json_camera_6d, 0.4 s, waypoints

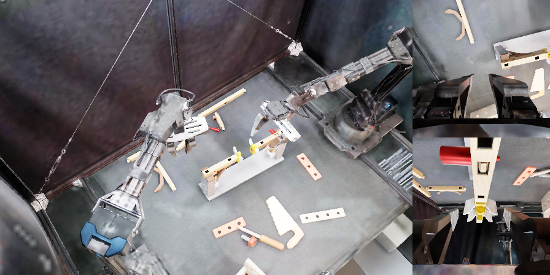R 170 11 1200, -66 67 33, 53 73 -43, 59. L -71 40 1070, 0 52 85, 96 -23 15, 23. Camera 1215, 0 -52 -86
{"right": {"position": [0.170, 0.011, 1.200], "rotation": [0.529, 0.108, 0.842, 0.528, 0.735, -0.426], "gripper": 0.059}, "left": {"position": [-0.071, 0.040, 1.070], "rotation": [-0.277, -0.819, 0.503, 0.961, -0.234, 0.149], "gripper": 0.023}}

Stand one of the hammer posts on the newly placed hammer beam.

{"right": {"position": [0.179, 0.000, 1.193], "rotation": [0.527, 0.117, 0.842, 0.525, 0.735, -0.430], "gripper": 0.059}, "left": {"position": [-0.071, 0.040, 1.070], "rotation": [-0.277, -0.818, 0.504, 0.961, -0.234, 0.149], "gripper": 0.024}}
